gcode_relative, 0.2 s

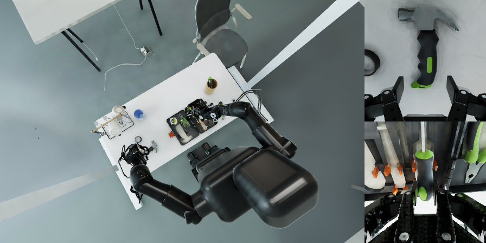R 445 -72 49, 41 9 -91, -1 100 10, 26. L 354 410 76, 0 11 -99, -100 -5 0, 65. Camera 259 119 1180, 13 -7 -99, -53 -85 -1

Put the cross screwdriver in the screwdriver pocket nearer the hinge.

T1 G91 G1 X0.4 Y0.3 Z-4.9 A0.0 B0.0 C0.0 S10.1
T2 G91 G1 X0.0 Y0.0 Z0.0 A0.0 B0.0 C0.0 S65.9
